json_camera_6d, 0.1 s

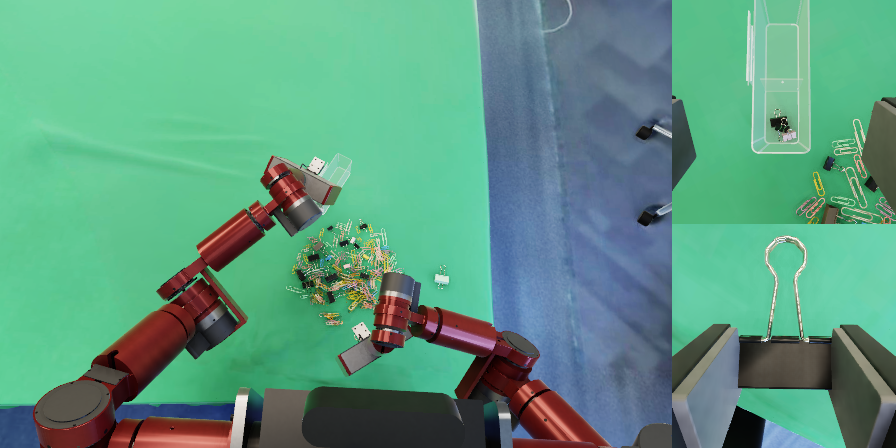R 67 274 1168, -7 30 95, 86 -47 21, 36. L -44 -96 1268, 25 -3 97, 86 46 -21, 70. Camera 1262, 0 -40 -92
{"right": {"position": [0.067, 0.274, 1.168], "rotation": [-0.509, -0.832, 0.221, 0.858, -0.469, 0.210], "gripper": 0.036}, "left": {"position": [-0.044, -0.096, 1.268], "rotation": [0.440, -0.887, -0.141, 0.863, 0.461, -0.207], "gripper": 0.070}}

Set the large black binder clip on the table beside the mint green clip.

{"right": {"position": [0.070, 0.271, 1.166], "rotation": [-0.494, -0.842, 0.217, 0.866, -0.454, 0.209], "gripper": 0.026}, "left": {"position": [-0.044, -0.096, 1.268], "rotation": [0.440, -0.886, -0.143, 0.863, 0.462, -0.207], "gripper": 0.070}}
